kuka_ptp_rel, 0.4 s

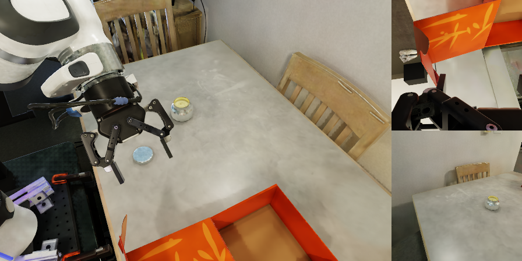R joints 19 -36 -16 -162 -64 111 132, 346 -151 291, 12 -73 -67, 98 0 18, 87. Camera 310 -411 673, 30 59 -75, 89 -45 0

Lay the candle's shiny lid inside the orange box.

PTP_REL {A1 3.12, A2 4.04, A3 -3.16, A4 4.64, A5 1.69, A6 5.90, A7 -12.62}
GRIP(87.7)
